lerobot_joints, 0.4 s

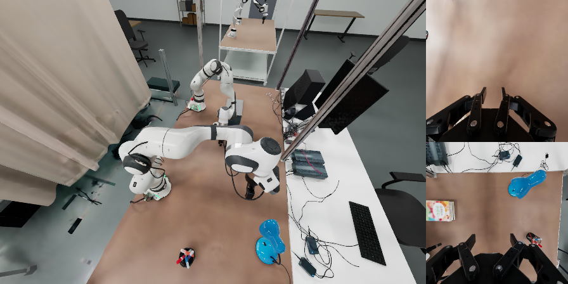R joints 1 7 2 -85 -4 93 6, 602 -506 443, 2 -6 -100, -3 -100 6, 88. L joints -2 43 -45 -123 44 170 79, 367 -9 63, 1 -47 -88, -41 81 -43, 42. Camera 477 -759 1137, -14 57 -81, 97 24 0
{"right_j1.pos": 0.8, "right_j2.pos": 7.0, "right_j3.pos": 2.3, "right_j4.pos": -84.6, "right_j5.pos": -3.9, "right_j6.pos": 93.2, "right_j7.pos": 5.8, "right_grip.pos": 100, "left_j1.pos": -2.4, "left_j2.pos": 42.8, "left_j3.pos": -45.5, "left_j4.pos": -122.5, "left_j5.pos": 43.5, "left_j6.pos": 170.4, "left_j7.pos": 79.4, "left_grip.pos": 48}

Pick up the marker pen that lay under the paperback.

{"right_j1.pos": 0.8, "right_j2.pos": 7.0, "right_j3.pos": 2.3, "right_j4.pos": -84.6, "right_j5.pos": -3.9, "right_j6.pos": 93.2, "right_j7.pos": 5.8, "right_grip.pos": 100, "left_j1.pos": -25.3, "left_j2.pos": 24.1, "left_j3.pos": -37.8, "left_j4.pos": -135.8, "left_j5.pos": 26.4, "left_j6.pos": 161.4, "left_j7.pos": 56.4, "left_grip.pos": 48}
